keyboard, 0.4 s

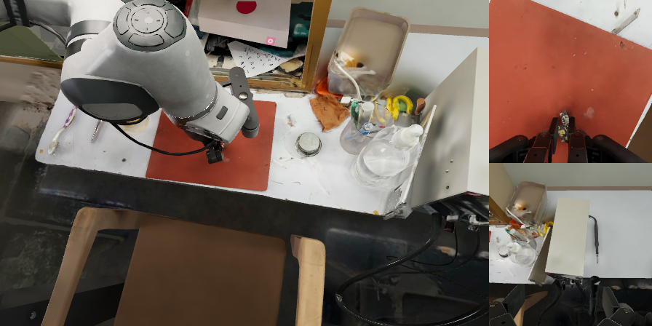R 328 213 17, 8 88 46, 98 2 -19, 89. L -121 570 216, 0 100 0, 24 0 -97, 16. Camera 594, -10 95 29, 99 10 0

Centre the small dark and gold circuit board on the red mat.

L> a1 r3 w1 x16
